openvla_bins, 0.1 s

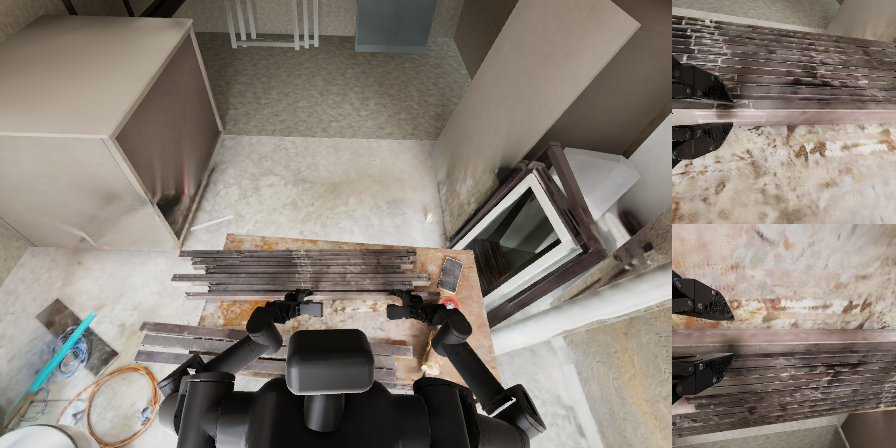R 220 288 1271, -36 4 93, 0 -100 5, 39. L -104 287 1280, 33 3 94, -1 100 -3, 24. Camera 1231, 2 -62 -79

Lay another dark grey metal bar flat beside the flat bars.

128 128 128 128 128 128 95 128 130 127 128 128 128 56
